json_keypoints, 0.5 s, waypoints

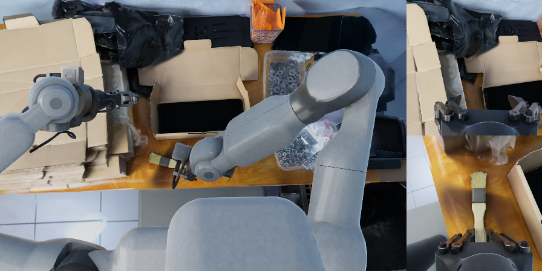R 261 50 18, 6 23 -97, 96 -28 -1, 18. L 424 202 220, 35 -29 -89, -13 -96 26, 88. Camera 91 1 1241, 21 0 -98, -2 -100 0
{"right": {"points": [253.9, 22.3, 134.5, 242.8, 55.6, 18.2, 279.7, 44.8, 17.9]}, "left": {"points": [381.5, 236.9, 327.4, 416.7, 150.6, 234.4, 430.7, 254.3, 206.5]}}

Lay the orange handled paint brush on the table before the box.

{"right": {"points": [253.9, 24.5, 130.1, 252.1, 55.6, 13.8, 271.2, 49.9, 13.7]}, "left": {"points": [381.4, 236.9, 327.2, 416.6, 150.1, 234.4, 430.7, 254.9, 206.2]}}
